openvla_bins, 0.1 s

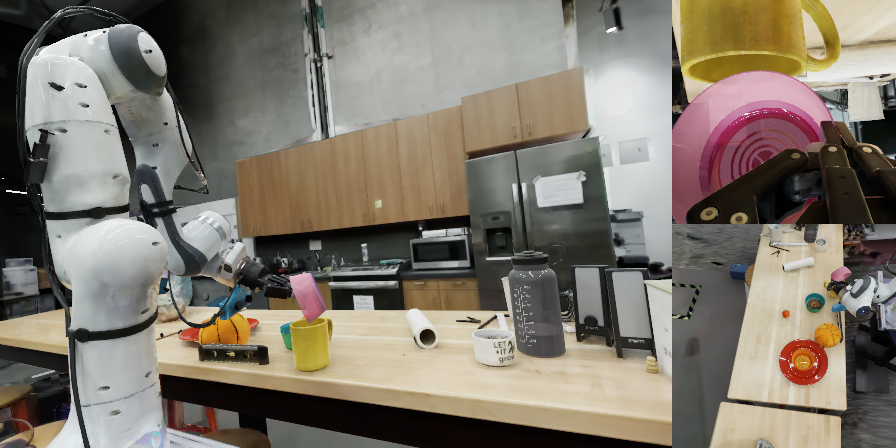R -82 179 855, 93 33 -13, 17 -7 98, 3. Camera 291, -11 -99 4

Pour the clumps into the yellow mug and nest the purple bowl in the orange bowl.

131 122 129 127 128 145 1
